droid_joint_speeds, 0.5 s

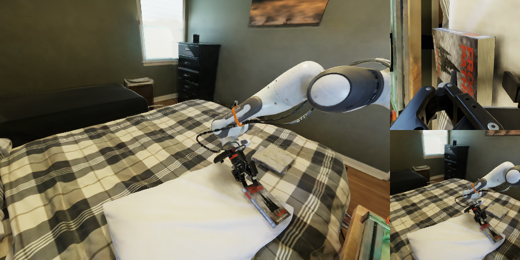R joints -12 62 6 -80 2 83 88, 436 -23 155, -83 22 -51, 53 2 -85, 61. Camera 263 485 710, 64 -57 -52, -64 -77 5

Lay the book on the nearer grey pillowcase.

[-0.01, -0.12, 0.00, -0.22, 0.01, 0.11, 0.00, 0.76]
